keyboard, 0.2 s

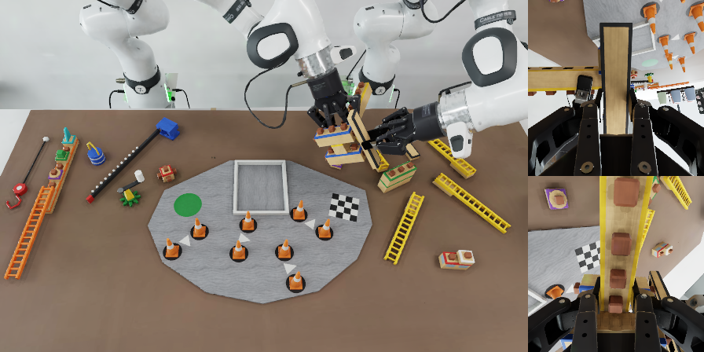R 223 692 640, 44 78 -44, 77 -58 -26, 33. L 262 644 580, -73 65 20, -32 -7 -94, 31. Camera 890, 3 81 59, 100 -3 0

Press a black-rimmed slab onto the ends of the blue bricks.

R> x33 L> s1 i2 e2 x31
